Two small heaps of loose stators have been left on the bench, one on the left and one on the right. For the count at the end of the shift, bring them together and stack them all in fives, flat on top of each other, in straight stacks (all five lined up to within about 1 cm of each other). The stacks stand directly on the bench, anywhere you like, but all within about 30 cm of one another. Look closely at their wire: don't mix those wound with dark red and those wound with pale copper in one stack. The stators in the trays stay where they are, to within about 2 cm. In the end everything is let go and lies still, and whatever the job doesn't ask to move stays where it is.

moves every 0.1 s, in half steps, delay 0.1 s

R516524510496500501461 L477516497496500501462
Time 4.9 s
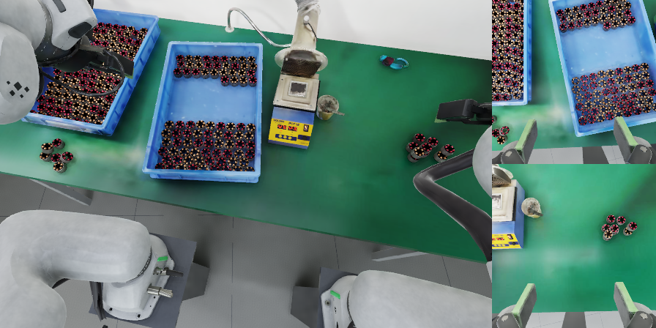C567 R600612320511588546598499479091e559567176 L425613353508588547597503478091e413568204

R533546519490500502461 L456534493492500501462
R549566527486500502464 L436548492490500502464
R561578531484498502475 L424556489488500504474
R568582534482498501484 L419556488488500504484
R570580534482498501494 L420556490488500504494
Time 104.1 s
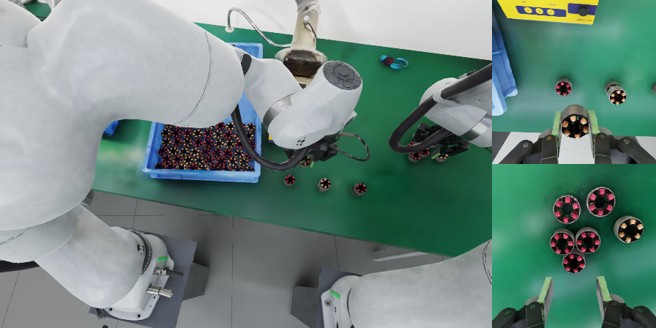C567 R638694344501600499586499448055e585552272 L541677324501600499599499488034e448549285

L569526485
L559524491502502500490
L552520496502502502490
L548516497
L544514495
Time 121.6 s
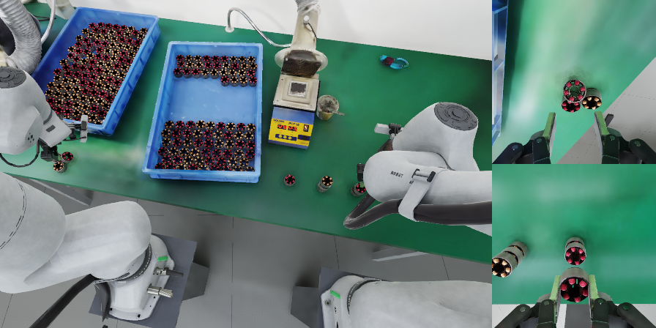C567 R584685312501600499598499481034e576542223 L345691345469595499522506403050e407545282

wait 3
R500502502 L502498502506484501500
R501502504 L503498504514470502500
R501504506 L503498506521458503500
R501506506 L503498506525452504500
R501508506 L505500503527448504500
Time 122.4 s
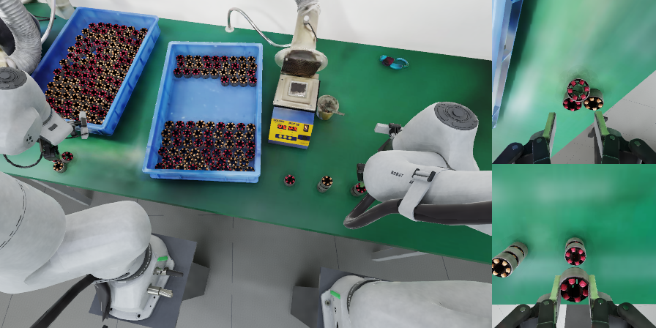C567 R585685313501600500598499481034e576542224 L345690346467594501536514408050e407545281

R501510506 L507500503527448504500
R503512508 L508502501527448502500
R503514508 L508502501527446502500
R503514510 L508502501527446502500
R502516510 L509502503529446502500
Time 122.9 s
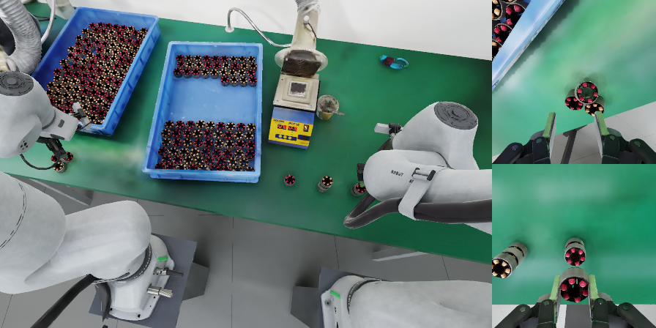C567 R585685313501600499598499481034e576542224 L345690346463593505562529427050e406545281

R502516510 L507502505529448502500
R502516512 L507500505529448502500
R502516512 L505500507527446502500
R502516512 L503500510527446504500
R502518512 L503498510527446504500
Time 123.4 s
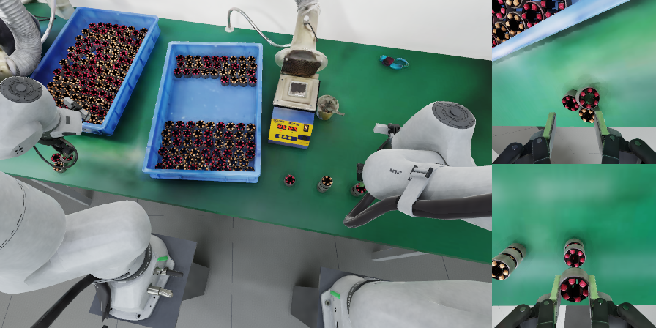C567 R585686313501600498598499481034e576542226 L346690346459591508580540456050e406545281

R500518512 L504498512527448506500
R500518512 L502498510525446506500
R500518510 L502498510525446506500
R502518510 L500498510526446508500
R502518510 L500498512526446508500
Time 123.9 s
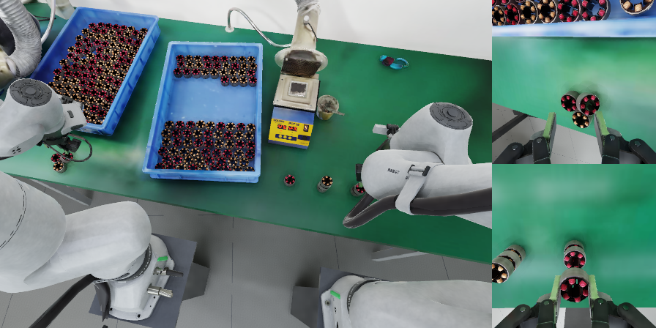C567 R585687313501600498598499482034e576542228 L347690347455589510588546490050e407545282

R502518510 L502498512526446508500
R500518510 L502498514526446508500
R500518510 L502498512526448508500
R500518510 L502498512526448508500
R500526510 L502498512523452507500
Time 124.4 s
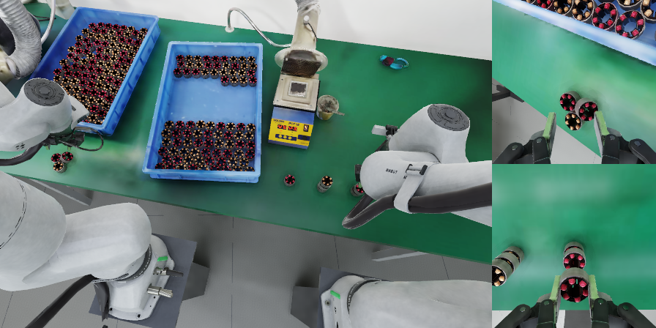C567 R585689313501600498598499482034e576542231 L347690348450586508584547526050e407545282

R502534510 L502498510519458507500
R501538508 L502498510515466506500
R499540506 L503498508513472506500
R499534506 L503498508509478505500
R499530506 L503498508511472504500
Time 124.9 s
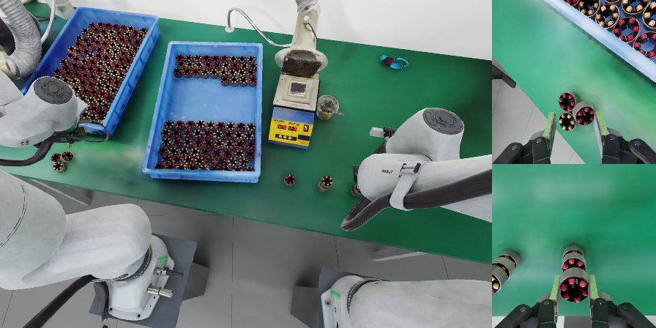C567 R585693314502600498598498482034e576542235 L347690349447584507577545545050e408545283

R499530506 L503498510515466506500
R499526508 L505500509515466506500
R499522506 L507500509517460505500
R498516502 L507500509521454505500
R498514502 L507500509523448505500
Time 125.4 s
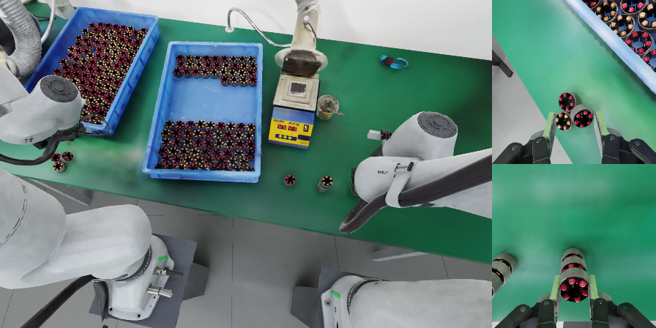C567 R585695313502600498598498482034e576542239 L347690349444583505566541563050e409545284

R498512500 L507500509525444506500
R496512501 L507500507517458505500
R496512501 L507500505511474504500
R496512501 L507500503505484503500
R496510501 L504500501502488502500
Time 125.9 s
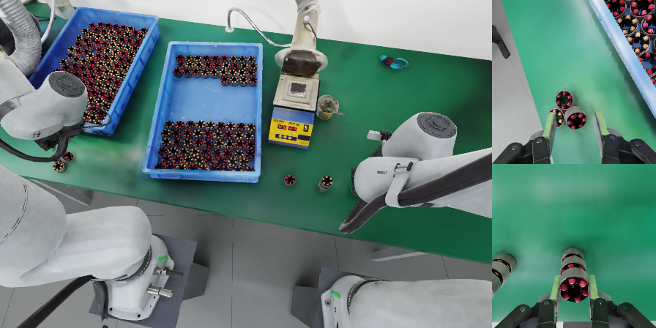C567 R585696313502600498598498482034e576542240 L347690350442581502551535579050e409545286

R496510501 L505498503502490502500
R498510500 L505498503500492502500
R498510498 L507498503500492502500
R498508498 L506500501500492502500
R498508498 L506500501500492502500
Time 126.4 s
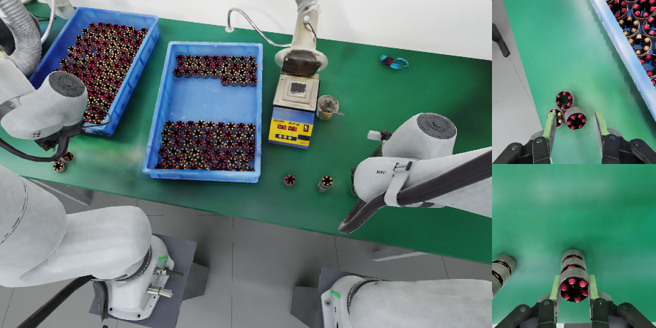C567 R585696314502600498598498481034e576542240 L347690350442581502550534579050e409545286

R498506498 L506500501500492502500
R498506498 L506498501500492502500
R498506498 L506498501500492502500
R498506498 L507498503500494502500
R498506498 L505498503
R498506498 L504498501
R498506498 L504498501
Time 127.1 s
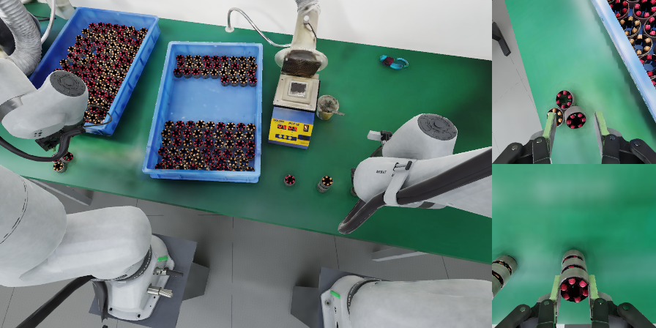C567 R585696314501600499598499481034e576542241 L347690350442581501549534580050e409545286

R498504500 L504500501
L504500501
L504500501
L504498501
L504498501
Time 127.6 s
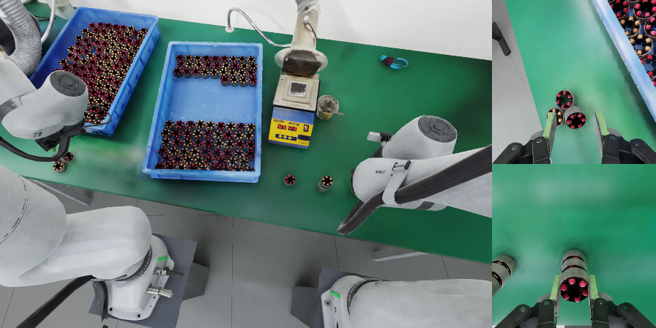C567 R585697313501600499598499481034e576542241 L347690350442581501549534580050e409545286

L505498503
L504498501
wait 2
L497504496502484498505
L491508491503470495505
L486514490505460493500
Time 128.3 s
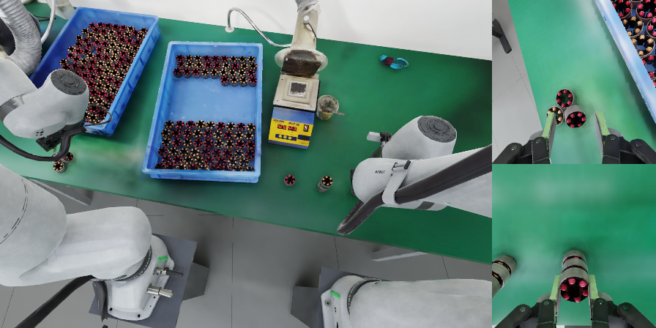C567 R585697313501600499598499481034e576542241 L348690350442582498544533583056e409546287

L484520490507458491500
L485526492507456491500
L485530492507456491500
L485532492507454491500
L487532494507454491500
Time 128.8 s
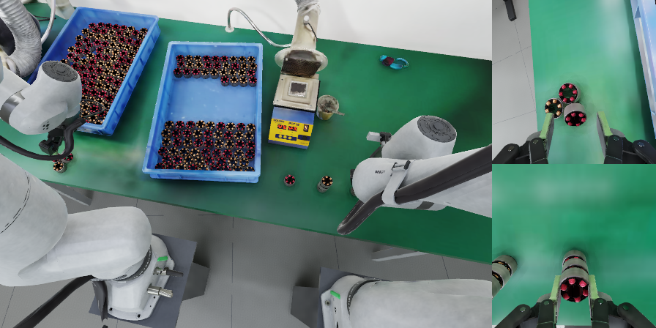C567 R585697313501600499598499481034e576542242 L346694348450586487521527594056e408548292

L487536492505466493500
L489538492504480497500
L491538493502490500500
L495534497
L494526501
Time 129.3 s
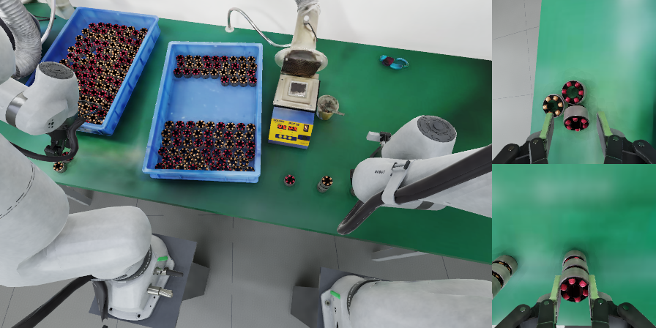C567 R585697314501600499598499481034e576542242 L346700346454587480508526596056e407550298

L494522503
L492520503
L492520503
L490514503
L490510503
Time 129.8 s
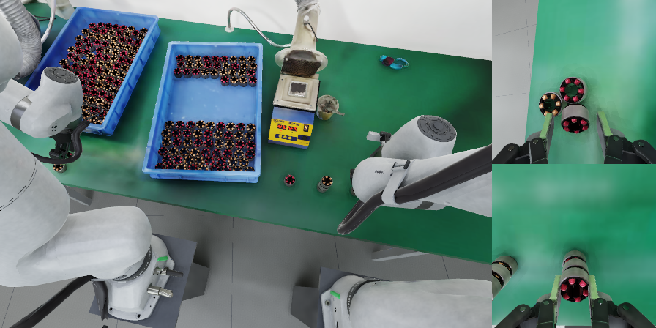C567 R585697314501600500598499481034e576542242 L346704346455587479507527596056e406552301

L492504501
L494500501
L494498501
L496498501
L496498501
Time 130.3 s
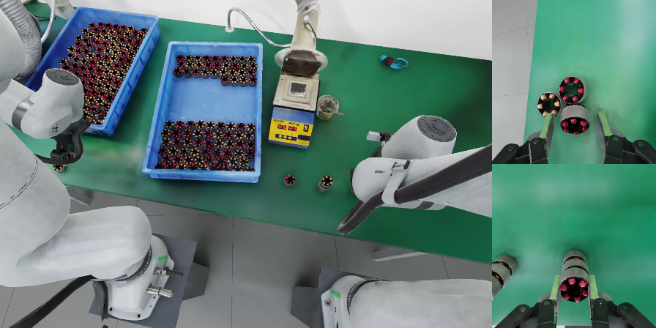C567 R585697314501600500598499481034e576542242 L346704345454587479507527596056e406552302

L496498501
L496498501
L496498501
L496498499
L497498496
L499498494
L501498496
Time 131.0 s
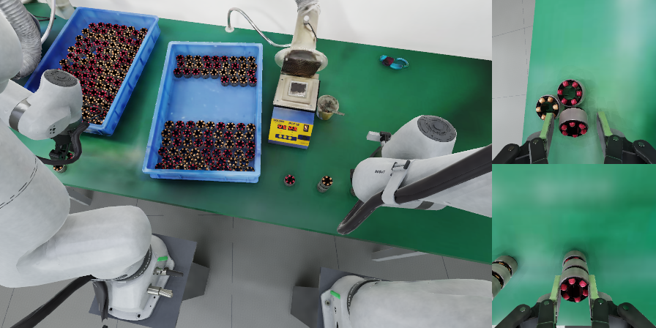C567 R585697314501600500598499481034e576542242 L345705346454587481508525597056e406552302

L504498497
L504498499
L504498499
L504496499
L504496499
L502496500
L502496500
L502496500
L502496500
L502496500
L502496500
L502496500
L502496500
L504496499
L504498499
L502498498
hold
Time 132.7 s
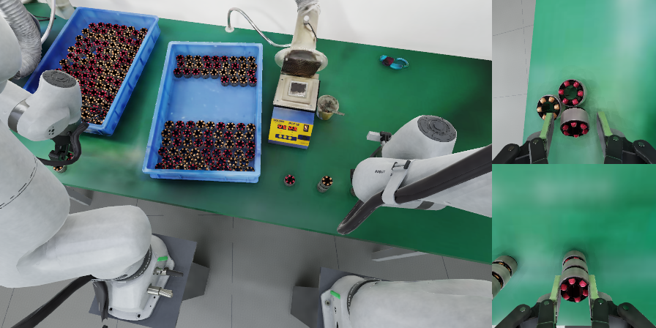C567 R585697314501600500598499481034e576542241 L345704346454587482508524597056e406552301

hold
R500500498500502500529 L502500500500500500460
R500500498500502500528 L502500500500500500460
R500500498500502500529 L502500500500500500460
R500500498500500500520 L502498500500500500460
R500500498500500500511 L500500500498500500466
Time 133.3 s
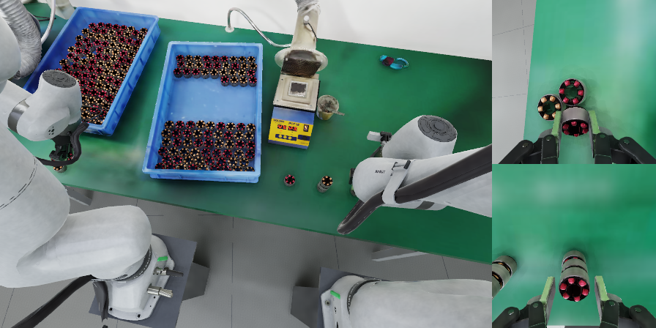C567 R585697314501600500598499481060e576542241 L346704345455587482508524597034e406552301

L500502500498500500466
L500502500498500500466
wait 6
R500474498 L500476500
R500450500 L500452500
R516422510 L515420506498504500490
